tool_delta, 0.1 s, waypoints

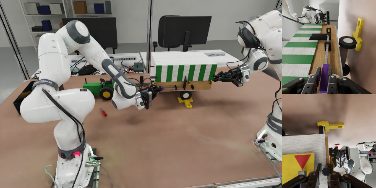R 544 540 1066, -95 31 -8, 8 -3 -100, 17. L 136 583 1000, 85 -1 52, 2 100 -2, 16. Camera 723, 0 53 85, 100 -1 0

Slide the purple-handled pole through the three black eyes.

R501498501501500499500 L512500523500500500484
